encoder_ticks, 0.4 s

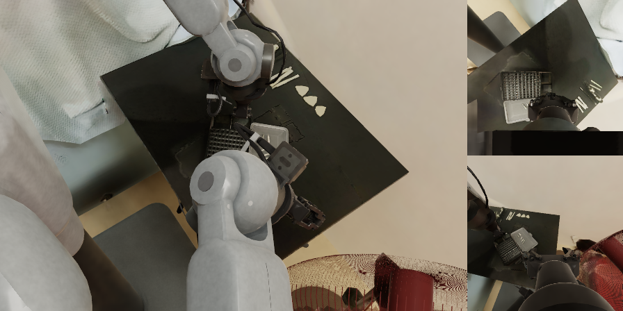R joints -40 20 -10 136 115 -35 66, 407 -205 175, 53 10 -84, 18 -98 -1, 89. L joints 142 81 -75 -89 38 -40 45, 482 67 65, 17 21 -96, 63 73 27, 4. Camera 123 -398 850, 30 42 -86, 82 -57 1
1593,2275,1937,3600,3354,1646,2793,89,3667,2969,1190,1038,2480,1592,2562,4

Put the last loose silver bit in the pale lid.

1593,2275,1937,3600,3354,1646,2793,89,3685,3003,1161,1093,2383,1609,2582,0
